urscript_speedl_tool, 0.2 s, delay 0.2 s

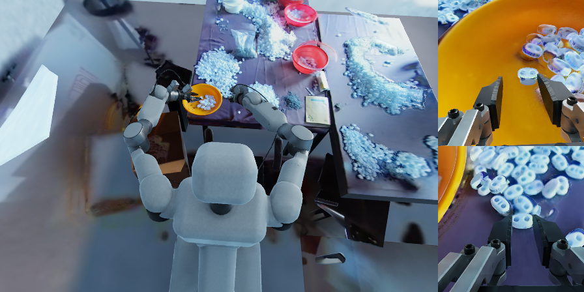R 85 1164 966, -31 70 64, 90 0 44, 23. L -118 1160 963, 66 62 43, 54 1 -84, 34. Camera 1174, 1 89 46, 100 -1 0

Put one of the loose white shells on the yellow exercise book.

speedl(in_tool([0.012, 0.000, -0.006, 0.00, 0.03, -0.01]), a=5) # right
rq_move(255) # right
speedl(in_tool([0.003, -0.004, -0.010, 0.00, 0.00, 0.00]), a=5) # left
rq_move(165) # left
